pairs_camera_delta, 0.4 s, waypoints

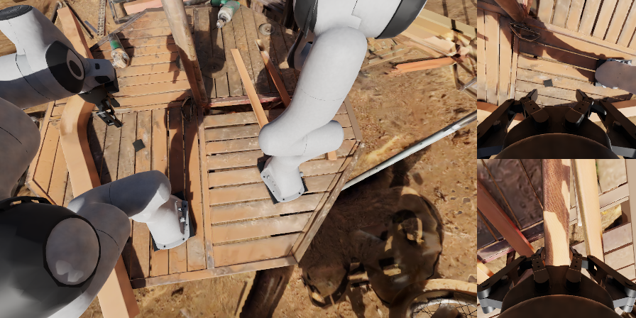R 361 -353 980, 2 36 93, 96 26 -12, 53. L -428 -156 656, 1 38 93, 36 86 -36, 85. Camera 864, 0 -35 -94

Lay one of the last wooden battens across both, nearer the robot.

R: position x=-103 y=-12 z=-13 rotation rx=+0.8 ry=+8.9 rz=+25.4 grip=-40
